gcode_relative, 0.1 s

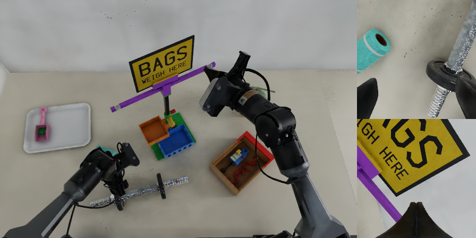R 399 -95 479, 81 50 -31, 54 -41 74, 0. L 227 196 156, 13 5 -99, -85 -51 -14, 83. Camera -2 -7 1046, 43 -1 -90, -2 -100 0

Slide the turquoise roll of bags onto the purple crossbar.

T2 G91 G1 X5.2 Y2.3 Z-4.5 A2.1 B0.4 C-3.2 S83.9
